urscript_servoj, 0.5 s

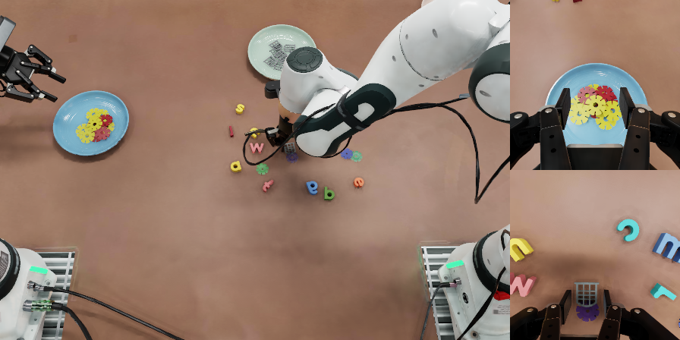R joints 39 27 10 -129 -11 155 48, 342 -114 19, 0 0 -100, 16 -99 0, 44. L joints 66 20 -52 -135 -35 117 139, 429 456 163, -17 -77 -61, -98 22 0, 53. Camera -214 -5 1083, 42 -1 -91, -2 -100 0
servoj([0.6764, 0.4764, 0.1767, -2.2458, -0.1840, 2.6996, 0.8412]) # right
rq_move(127) # right
servoj([1.1525, 0.3519, -0.9051, -2.3483, -0.6078, 2.0345, 2.4217]) # left
rq_move(102) # left

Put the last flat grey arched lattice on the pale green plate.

servoj([0.6959, 0.4902, 0.1599, -2.2442, -0.1976, 2.7215, 0.8607]) # right
rq_move(128) # right
